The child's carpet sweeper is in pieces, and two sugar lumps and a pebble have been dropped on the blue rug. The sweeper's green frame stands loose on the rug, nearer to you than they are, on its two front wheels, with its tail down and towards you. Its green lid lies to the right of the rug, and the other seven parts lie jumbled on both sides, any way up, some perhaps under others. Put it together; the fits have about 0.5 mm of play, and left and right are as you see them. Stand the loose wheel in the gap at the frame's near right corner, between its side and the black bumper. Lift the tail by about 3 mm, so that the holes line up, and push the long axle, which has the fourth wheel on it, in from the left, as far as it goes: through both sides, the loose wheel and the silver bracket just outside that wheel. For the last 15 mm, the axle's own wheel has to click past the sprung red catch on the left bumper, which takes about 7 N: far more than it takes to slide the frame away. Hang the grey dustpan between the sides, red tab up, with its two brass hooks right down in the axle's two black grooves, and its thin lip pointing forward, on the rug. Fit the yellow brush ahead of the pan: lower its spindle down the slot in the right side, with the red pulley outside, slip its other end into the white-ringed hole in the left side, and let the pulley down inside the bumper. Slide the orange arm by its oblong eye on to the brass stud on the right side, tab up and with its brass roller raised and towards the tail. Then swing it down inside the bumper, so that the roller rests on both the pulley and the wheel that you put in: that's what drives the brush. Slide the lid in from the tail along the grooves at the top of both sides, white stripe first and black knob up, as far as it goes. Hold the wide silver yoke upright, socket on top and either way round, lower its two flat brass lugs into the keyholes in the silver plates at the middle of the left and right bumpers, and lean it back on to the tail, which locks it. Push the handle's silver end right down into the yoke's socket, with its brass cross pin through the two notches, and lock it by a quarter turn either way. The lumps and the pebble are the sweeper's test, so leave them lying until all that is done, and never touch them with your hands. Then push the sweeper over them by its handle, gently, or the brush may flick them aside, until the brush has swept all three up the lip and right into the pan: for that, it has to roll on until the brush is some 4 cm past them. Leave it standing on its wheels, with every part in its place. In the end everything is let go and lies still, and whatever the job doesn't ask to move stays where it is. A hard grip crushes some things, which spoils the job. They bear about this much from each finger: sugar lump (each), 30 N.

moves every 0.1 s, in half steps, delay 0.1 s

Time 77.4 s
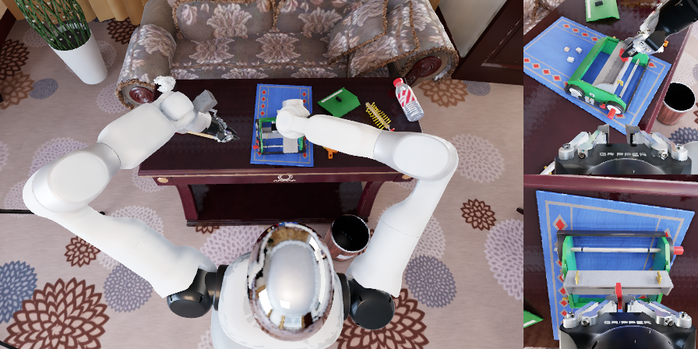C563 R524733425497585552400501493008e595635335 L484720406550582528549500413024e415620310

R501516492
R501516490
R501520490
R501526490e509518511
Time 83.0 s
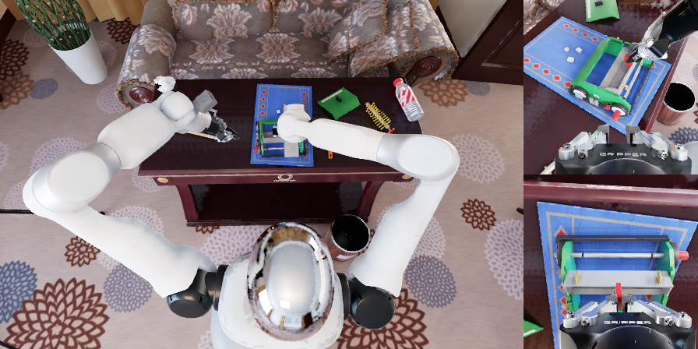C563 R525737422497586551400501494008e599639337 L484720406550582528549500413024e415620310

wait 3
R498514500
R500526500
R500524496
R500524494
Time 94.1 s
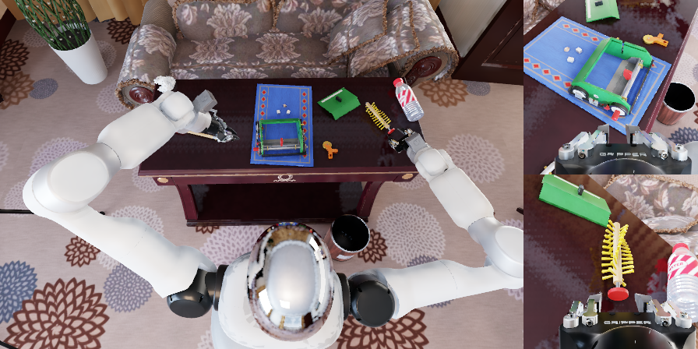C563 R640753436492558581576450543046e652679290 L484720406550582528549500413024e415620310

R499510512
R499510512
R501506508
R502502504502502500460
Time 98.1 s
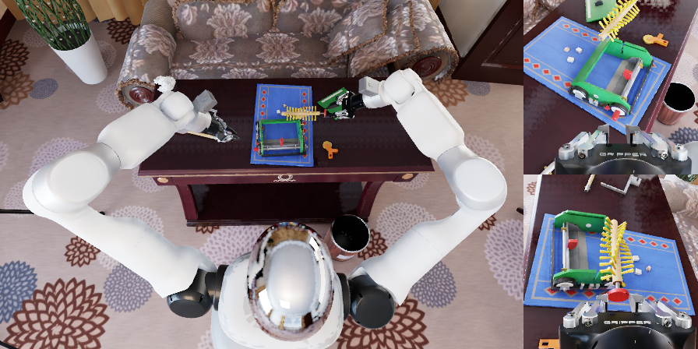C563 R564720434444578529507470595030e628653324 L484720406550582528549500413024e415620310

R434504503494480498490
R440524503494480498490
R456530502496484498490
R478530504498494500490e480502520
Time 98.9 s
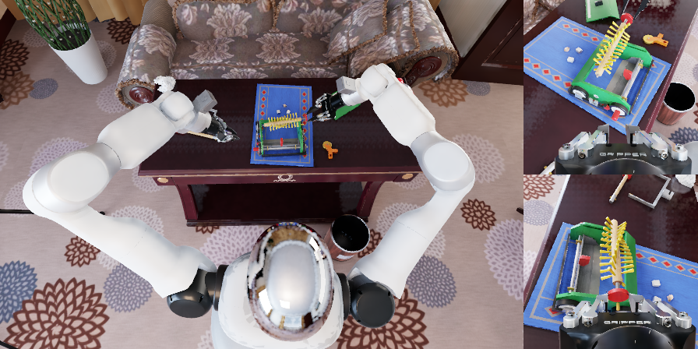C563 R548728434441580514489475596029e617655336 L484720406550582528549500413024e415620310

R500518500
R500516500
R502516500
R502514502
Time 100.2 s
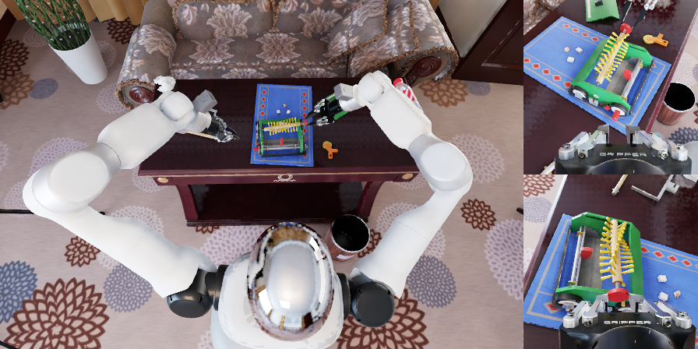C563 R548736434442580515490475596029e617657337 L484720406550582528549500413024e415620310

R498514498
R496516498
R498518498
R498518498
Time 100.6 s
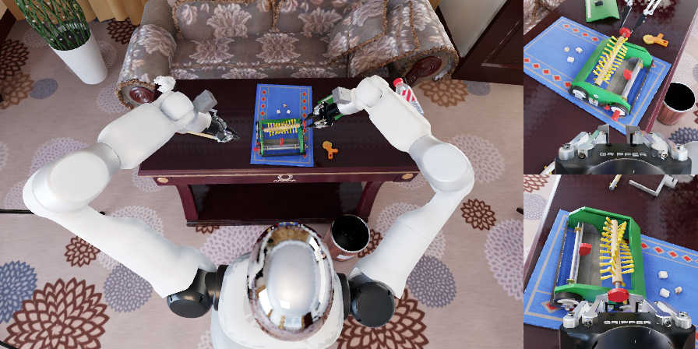C563 R548738434442580517491474596029e618657336 L484720406550582528549500413024e415620310

R500516500
R500516500
R500516500
R500516498
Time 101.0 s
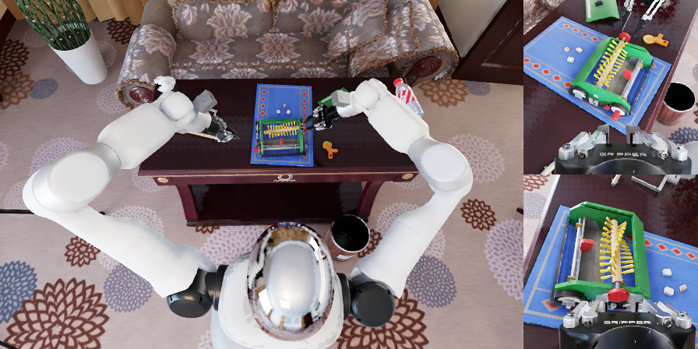C563 R547742434442580517491474596029e618658337 L484720406550582528549500413024e415620310

R500514498
R500512498
R502512500500500504490
R502512500498500506490
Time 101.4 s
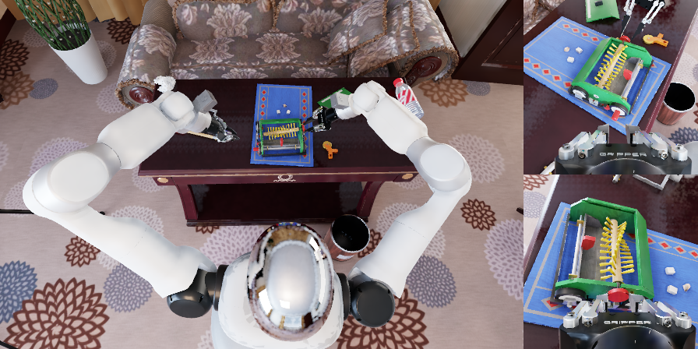C563 R547744434442580516491474596029e618660337 L484720406550582528549500413024e415620310

R504512500498500506490
R500504502
hold
R498496502
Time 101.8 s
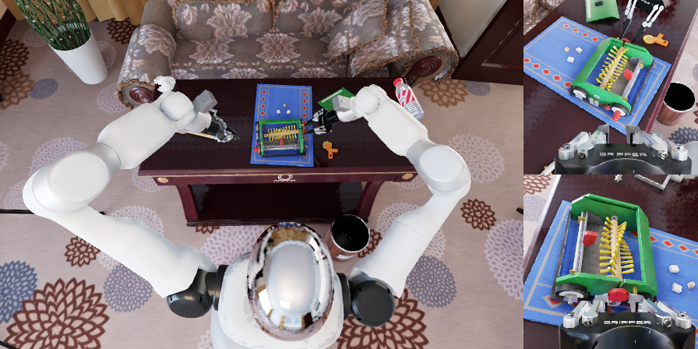C563 R548747433440579516492474596029e619662337 L484720406550582528549500413024e415620310

R498496502
R498496502
R500496502
hold
hold
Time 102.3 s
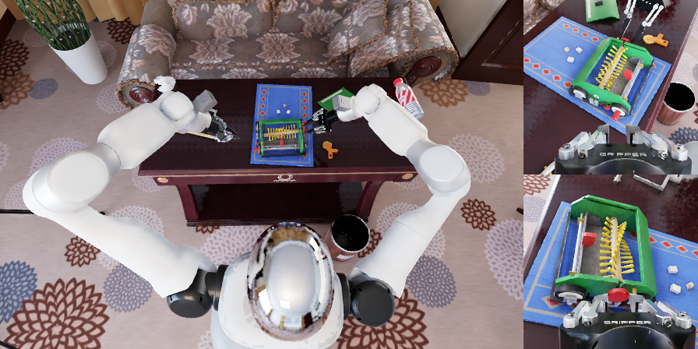C563 R548746434440578516492474596029e619662337 L484720406550582528549500413024e415620310

hold
hold
R494500500
R490500499
R492500499
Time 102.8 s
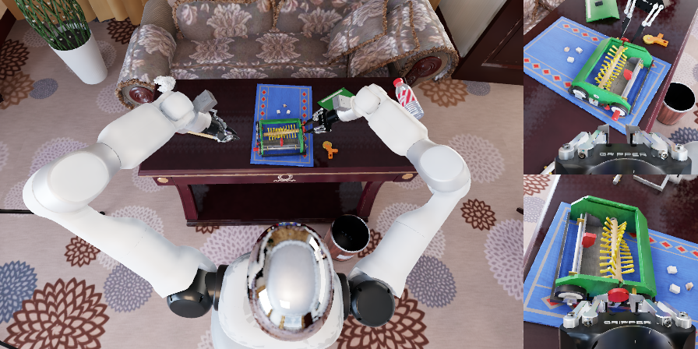C563 R548746434440578516492474596029e619662337 L484720406550582528549500413024e415620310

R492500499
R494500498
R496500498
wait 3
R496500500
R494500500
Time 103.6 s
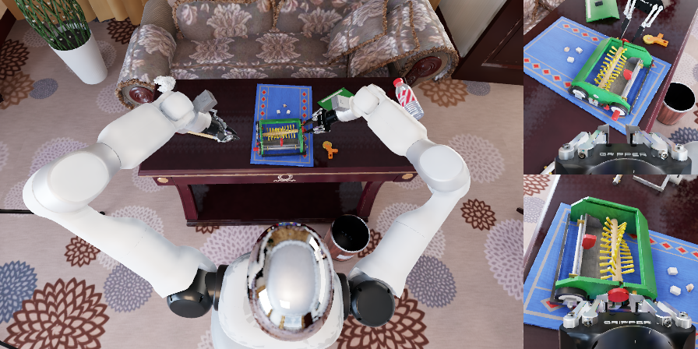C563 R547746433440578516492474596029e619662338 L484720406550582528549500413024e415620310

R496500500
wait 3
R500502500
hold
R500504500
R500504500498500504490
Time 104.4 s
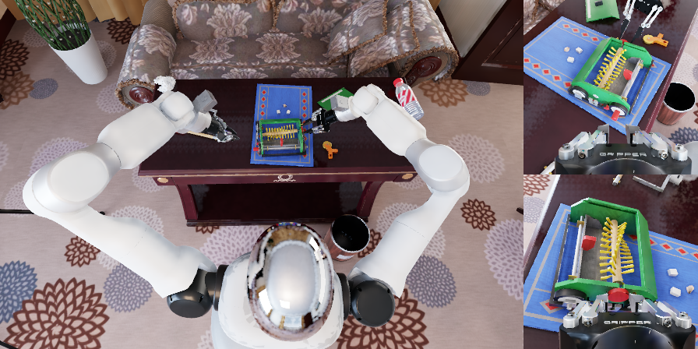C563 R546746434440578516492474596029e618661338 L484720406550582528549500413024e415620310

R500504500
R500504500498500506490
R500506500500500506490
R502510500500500506490
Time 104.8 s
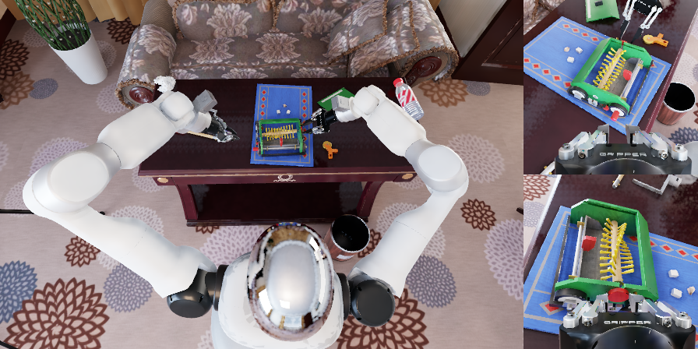C563 R546747434437576515492474596029e619663338 L484720406550582528549500413024e415620310

R502510500500500506490
R502510500498500506490
R502510500498500506490
R502508500
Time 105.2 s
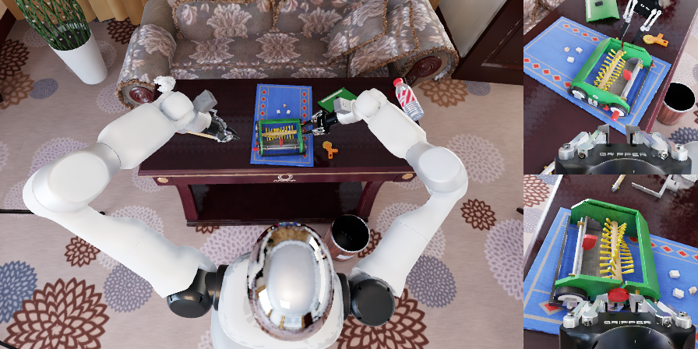C563 R545748434434574515493474596029e620665338 L484720406550582528549500413024e415620310

R502506500
R502504500
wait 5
R502502500500500502514
R502502500500500502508
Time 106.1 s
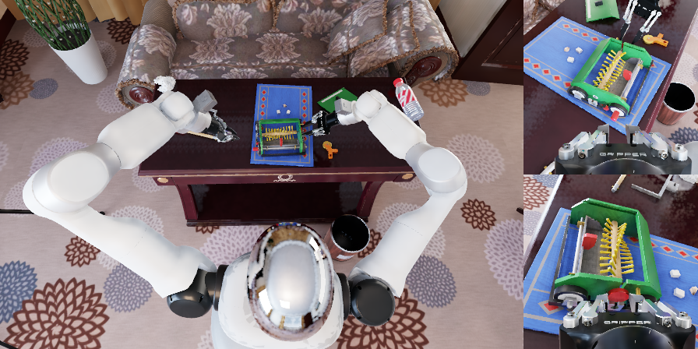C563 R545749434433573515494474596030e620666338 L484720406550582528549500413024e415620310

R502500500500502500506
hold
hold
hold
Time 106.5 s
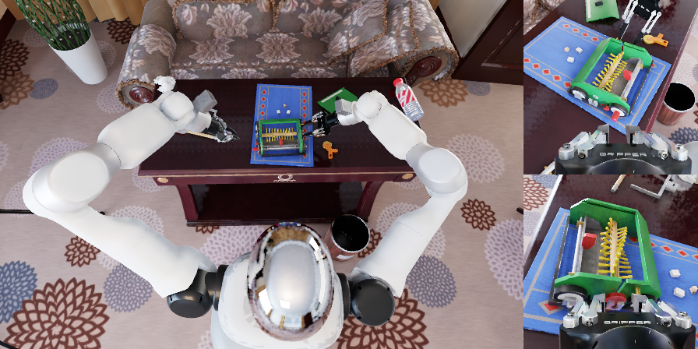C563 R546749434433572515494474596037e621666338 L484720406550582528549500413024e415620310

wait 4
R520480496
R539458491
R547456488498512500500
R541468485496522500500
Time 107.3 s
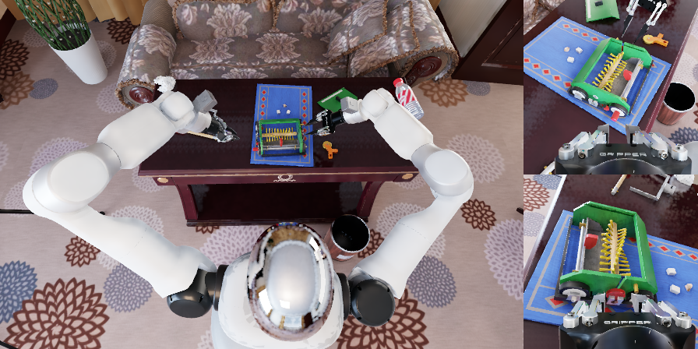C563 R551744433433572517496474597037e623665335 L484720406550582528549500413024e415620310

R526490476492530501500
R516502475492534503500
R508508471492532503500
R510510471490532501500
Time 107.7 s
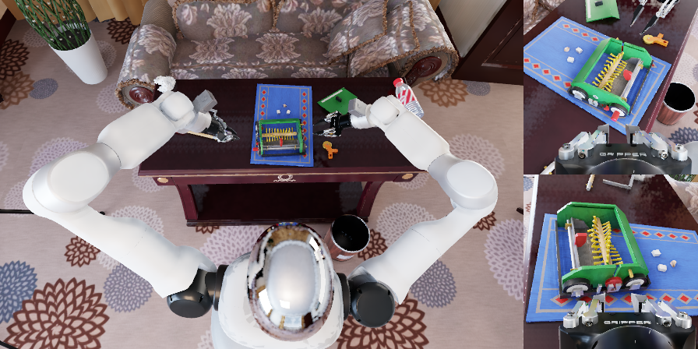C563 R557742430438573529519479596037e631661325 L484720406550582528549500413024e415620310

R508508473490534501500
R508506473492534501500
R510508473492532501500
R510506473492532503500
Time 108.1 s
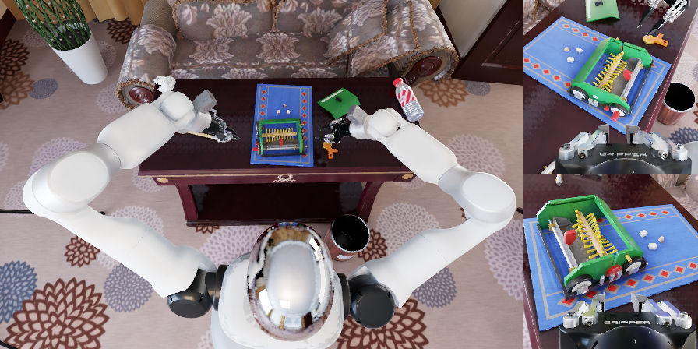C563 R560743426446575539544484589037e637660317 L484720406550582528549500413024e415620310

R510506475492534503500e512486473
R508506475492534501500e506480477
R512508475492534499500
R510508473492534501500
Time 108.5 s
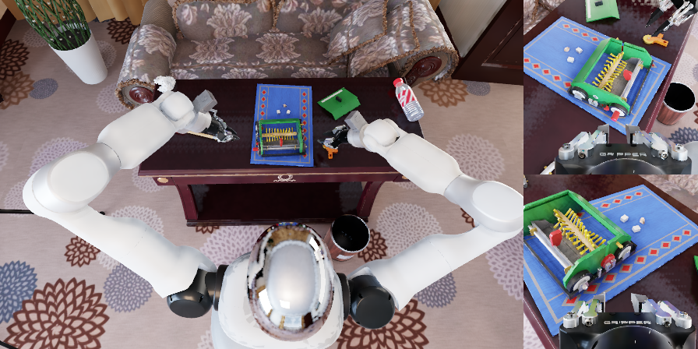C563 R564745422457576548566489575037e639658312 L484720406550582528549500413024e415620310

R510508475492532501500
R506504475492532501500e487464493
R508504477492534503500e480452498
R514506479492532499500
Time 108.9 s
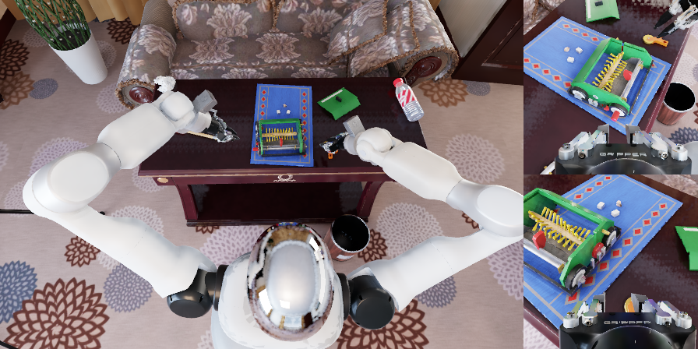C563 R566746418469579553583495555037e639656309 L484720406550582528549500413024e415620310

R516508479492534499495
R512508479492534499495
R508506477492532501500e471460510
R508504479494532500500e467454511
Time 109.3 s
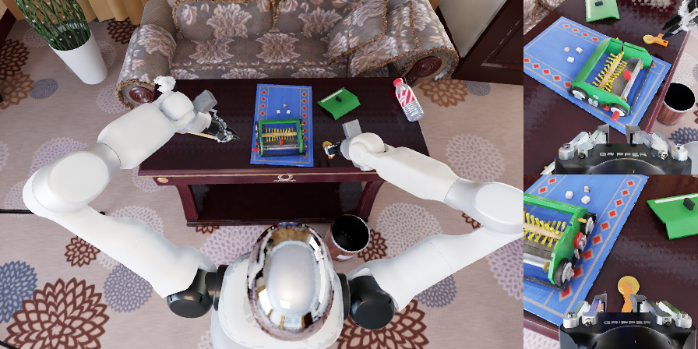C563 R570748414483582554595498532033e637651310 L484720406550582528549500413024e415620310

R509502489496518498500
R507506487496516498500
R511504489496522500500
R505504488496522500500
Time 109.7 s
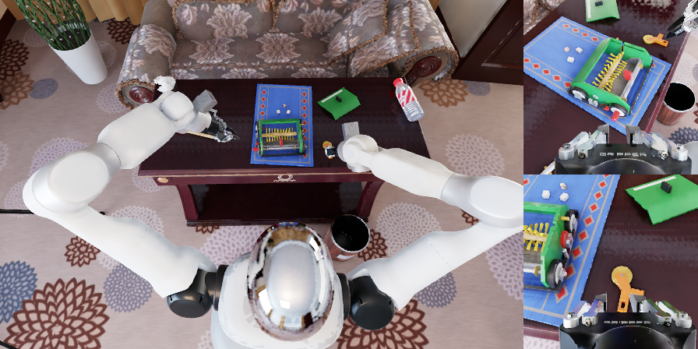C563 R573748411493584554599499515032e632645312 L484720406550582528549500413024e415620310

R505502490496520500500
R503502490496518500500
R505502490496520500500
R503502492496514500500
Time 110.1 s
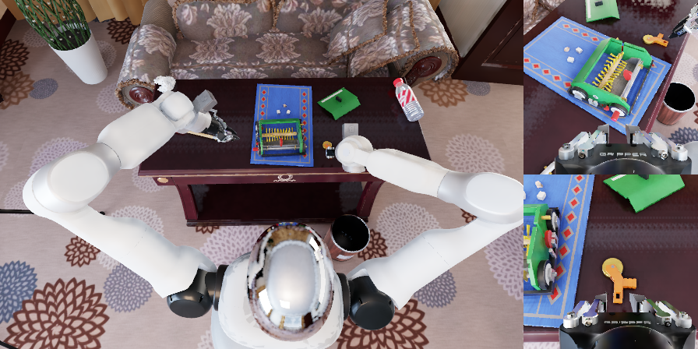C563 R575749409500586552600500501032e630644313 L484720406550582528549500413024e415620310

hold
Re504508504
Re504510504
hold
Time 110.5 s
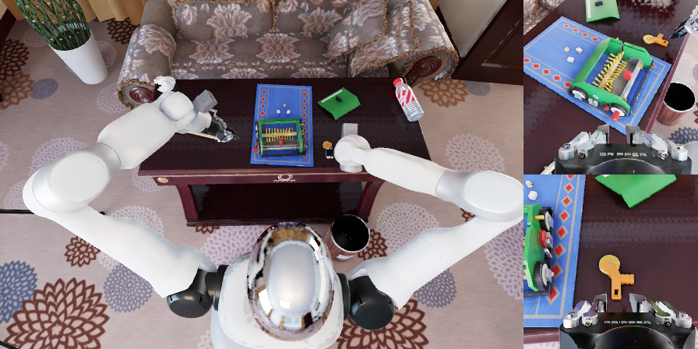C563 R575749408503587550600500495032e630644314 L484720406550582528549500413024e415620310

hold
hold
R501518512
R499532518
R499536518
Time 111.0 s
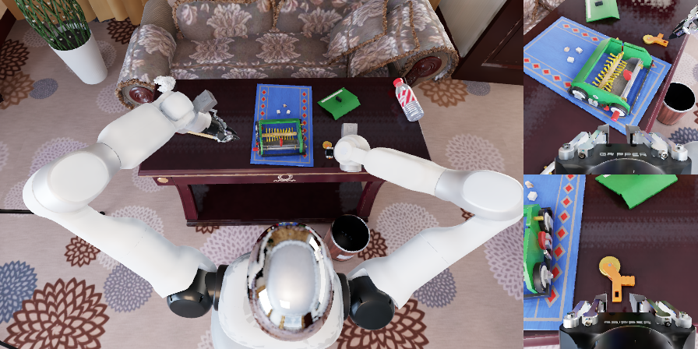C563 R575751409503586550600500495032e630645315 L484720406550582528549500413024e415620310

R501522510
R503518508498502500500e509528511
R501518510e511532511
R499518510
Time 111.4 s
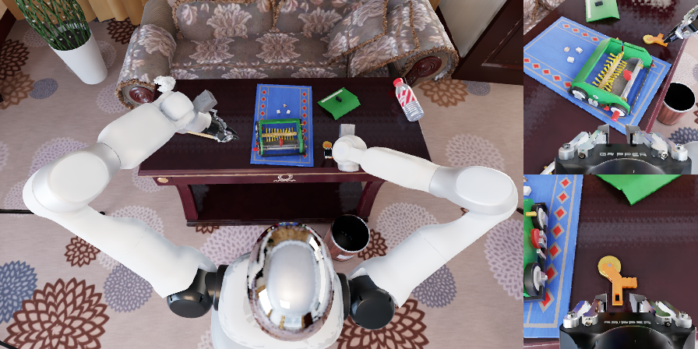C563 R575756411503587550600499495032e629648319 L484720406550582528549500413024e415620310

R501514508
R501512508
R499512508
R499514508e507522507
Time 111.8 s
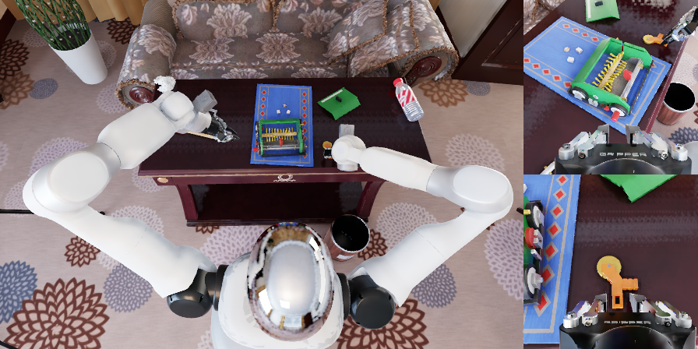C563 R575759413503587549600500494032e630651321 L484720406550582528549500413024e415620310

R498510506e510524505
R498506502500500502468
R500502500500500502468
R500502498498500500479
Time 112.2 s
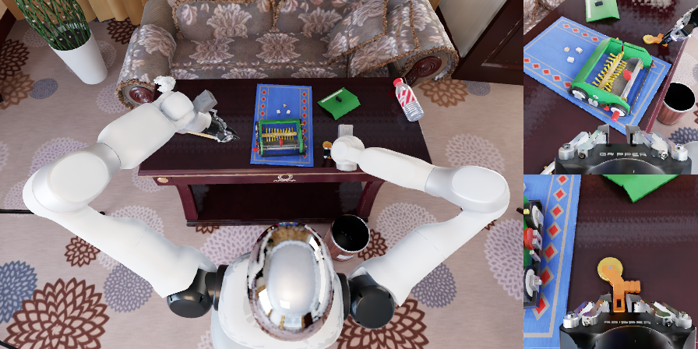C563 R575760414503587550600500495018e631654322 L484720406550582528549500413024e415620310

R500502498498500500488
R500502500500500500488
R500502498500500500488
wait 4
R506476500500496500490
R514450499500492500490
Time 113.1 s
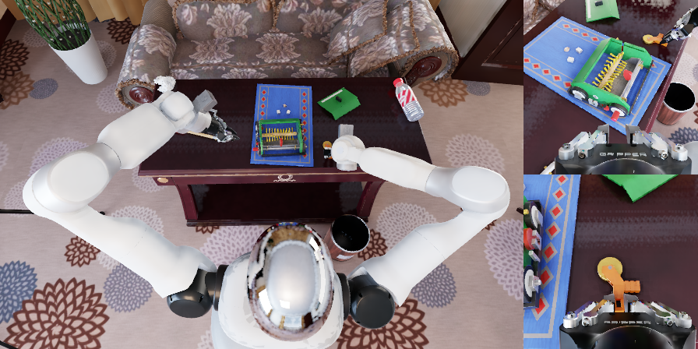C563 R575760414502587549600500495014e632655321 L484720406550582528549500413024e415620310

R537456507502480502490
R553478512504468502490
R571498506500468500490
R569496506500468500490e524498452
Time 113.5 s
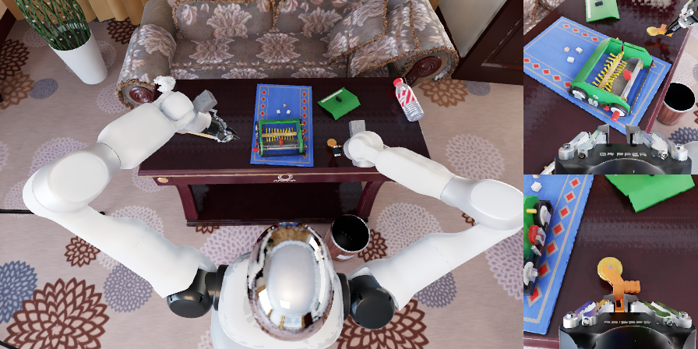C563 R582755414492587549599500515014e638655312 L484720406550582528549500413024e415620310

R569492510502468500490e513486459
R575494508502468498490
R575496508502470500490
R573496510500470500490e497480486
